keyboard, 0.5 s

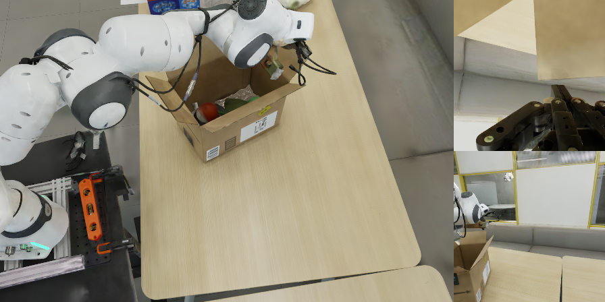R 242 836 777, 53 78 34, -50 -4 86, 0. Camera 1206, 1 89 45, 100 -1 0

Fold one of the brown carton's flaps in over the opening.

> a14 f20 s8
